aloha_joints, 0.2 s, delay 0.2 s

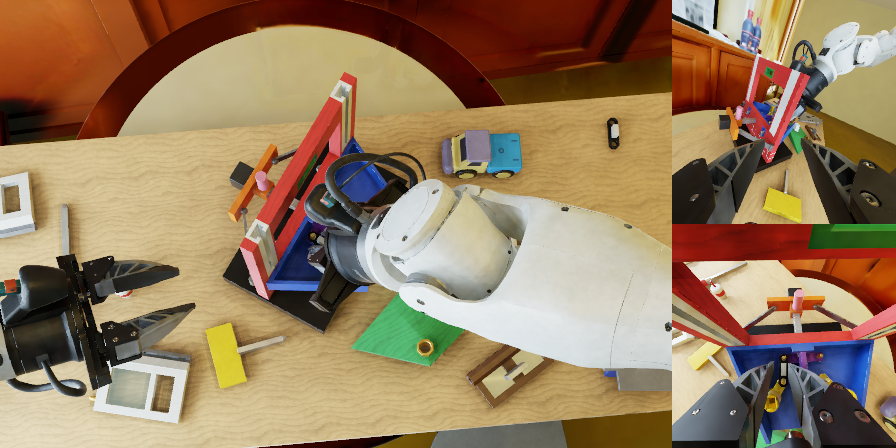R joints -57 -55 13 -92 52 40 -13, 360 -8 160, 31 39 -87, 77 -64 -1, 18. L joints 80 -44 -44 -59 -51 -20 -67, 314 151 213, 20 -95 -22, -90 -27 35, 43. Camera 110 14 1064, 29 -4 -96, -12 -99 0
[1.390, -0.768, -0.771, -1.035, -0.881, -0.343, -1.163, 0.54, -1.003, -0.957, 0.231, -1.614, 0.911, 0.694, -0.225, 0.22]

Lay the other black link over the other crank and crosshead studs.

[1.390, -0.768, -0.771, -1.035, -0.881, -0.343, -1.163, 0.54, -1.050, -0.829, 0.302, -1.755, 0.990, 0.702, -0.295, 0.22]
